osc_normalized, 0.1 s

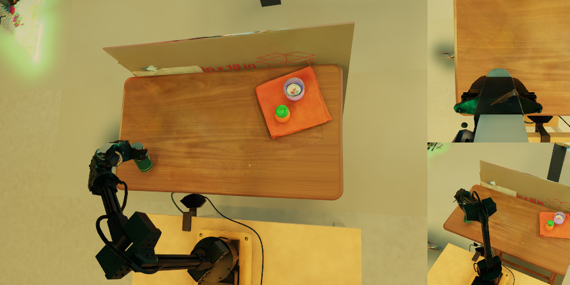R 246 224 73, 27 -1 -96, -1 -100 0, 39. Camera 145 -252 879, 15 31 -94, 4 -95 -30

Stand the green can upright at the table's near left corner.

[-0.045, 0.021, 0.002, 0.007, -0.104, -0.020, 1.00]
